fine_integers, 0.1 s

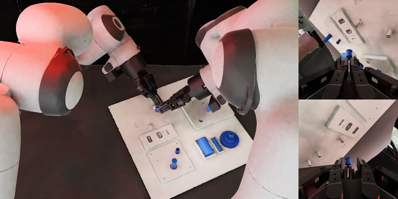R 471 -123 106, -11 79 -60, -80 29 53, 28. L 492 -98 114, -59 -54 -60, 80 -29 -53, 3. Camera -128 -50 961, 59 -2 -81, -4 -100 0
47137,-12333,10550,-12178,22574,12037,2800,49175,-9813,11419,20838,18690,-14100,315

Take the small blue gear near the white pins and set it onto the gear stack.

47059,-12014,9875,-12164,22551,12071,2785,49168,-9807,11422,20839,18690,-14104,9
